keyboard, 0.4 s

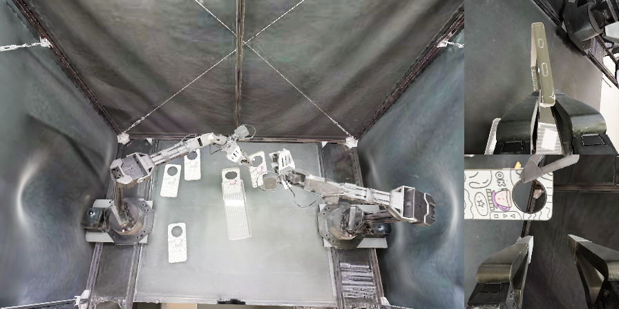R 160 984 430, -43 63 64, -23 -77 60, 40. L 71 1051 448, 76 61 -23, 30 -65 -70, 9. Camera 1255, 0 91 42, 100 0 0

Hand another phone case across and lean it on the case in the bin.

R> d7 r4 s8 L> a43 r6 s26 i11 e7 j1 x9
